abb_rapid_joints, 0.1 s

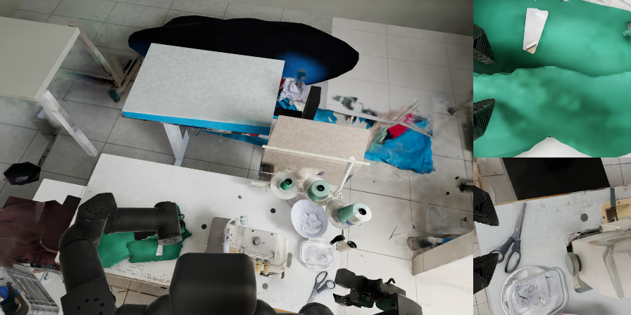R joints 60 -31 -38 -130 20 11 73, 138 -401 214, 11 29 -95, 94 -35 0, 36. L joints -69 36 -117 -93 -121 -60 -12, 361 250 48, 17 18 -97, 95 24 21, 44. Camera 31 -49 1401, 46 2 -89, 4 -100 0
T_ROB_R: MoveAbsJ [60.4,-30.9,-37.9,-130.3,19.7,10.6,72.7], vmax, fine, tool0;
T_ROB_R: g_MoveTo 36.2;
T_ROB_L: MoveAbsJ [-69.0,35.6,-116.6,-93.2,-120.7,-60.5,-11.5], vmax, fine, tool0;
T_ROB_L: g_MoveTo 43.9;

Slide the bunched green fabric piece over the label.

T_ROB_R: g_MoveTo 35.9;
T_ROB_L: MoveAbsJ [-68.2,35.0,-117.0,-91.8,-121.2,-59.7,-11.0], vmax, fine, tool0;
T_ROB_L: g_MoveTo 42.3;
